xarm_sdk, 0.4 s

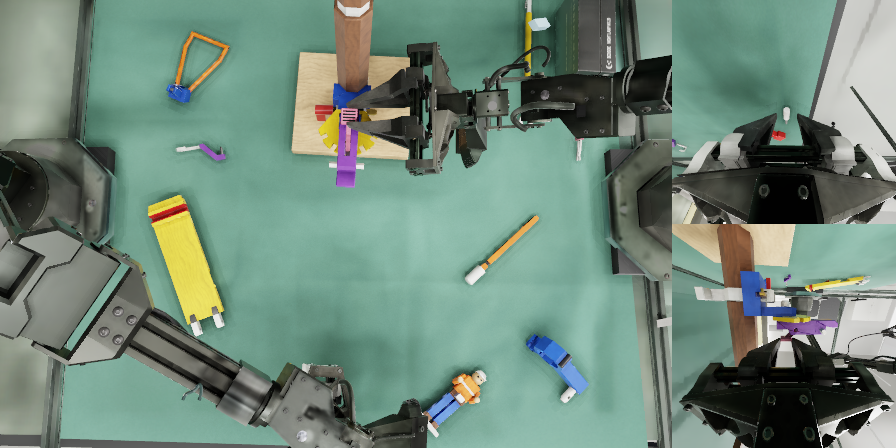R 92 1 163, 3 97 -26, -100 2 -3, 19. L -287 69 31, 2 28 -96, -100 6 0, 34. Camera -154 8 795, 17 3 -98, 1 -100 -3
right.set_servo_cartesian([92.2, 1.4, 163.0, -172.3, 74.9, -83.6])
right.set_gripper_position(220)
left.set_servo_cartesian([-287.0, 68.8, 31.2, -180.0, 16.1, -93.5])
left.set_gripper_position(386)

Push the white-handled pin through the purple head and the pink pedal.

right.set_servo_cartesian([92.2, 1.4, 163.0, -172.4, 74.8, -83.8])
right.set_gripper_position(73)
left.set_servo_cartesian([-285.5, 74.9, 17.0, -179.6, 16.4, -93.4])
left.set_gripper_position(371)
